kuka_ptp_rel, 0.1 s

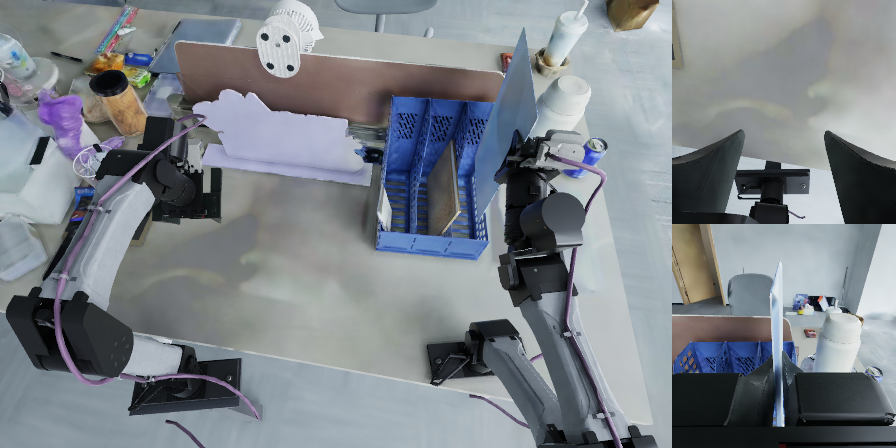R joints 2 37 38 18 13 -6, 293 -344 378, 93 -20 31, -22 -98 2, 4. L joints -10 83 81 -65 -3 -7, 296 262 188, 39 -1 -92, -4 -100 0, 83. Camera -143 -6 874, 50 -2 -86, -7 -100 -2

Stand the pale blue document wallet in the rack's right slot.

R: PTP_REL {A1 -0.13, A2 -0.21, A3 -1.78, A4 1.14, A5 -0.11, A6 0.06}
R: GRIP(0.0)
L: GRIP(84.1)
